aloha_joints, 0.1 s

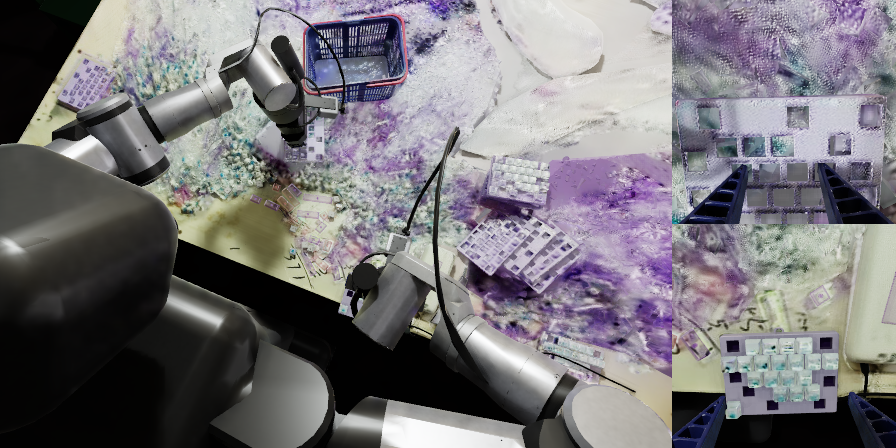R joints -68 -96 94 -146 -53 56 -16, 202 -289 115, 17 1 -98, 9 -100 0, 86. L joints -69 11 -39 -39 49 72 123, 491 19 40, 13 -20 -97, -92 -40 -4, 51. Camera 125 -218 925, 20 9 -98, 38 -93 0
[-1.198, 0.193, -0.684, -0.686, 0.858, 1.252, 2.149, 0.49, -1.181, -1.683, 1.642, -2.547, -0.925, 0.978, -0.281, 0.83]

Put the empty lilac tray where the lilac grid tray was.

[-1.206, 0.194, -0.708, -0.674, 0.882, 1.240, 2.149, 0.49, -1.181, -1.683, 1.642, -2.547, -0.925, 0.978, -0.281, 0.83]
